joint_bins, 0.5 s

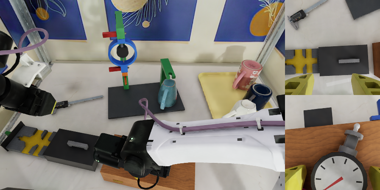R joints 75 104 73 -58 30 90, 168 -14 85, 49 -12 -86, -26 -96 -1, 73. L joints -2 59 71 -74 5 10, 225 283 243, 45 -10 -89, -22 -98 0, 44. Camera -81 -9 606, 70 4 -71, 5 -100 -1

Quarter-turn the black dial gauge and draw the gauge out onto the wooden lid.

129 126 137 112 128 129 201 79 117 120 117 117 87 209
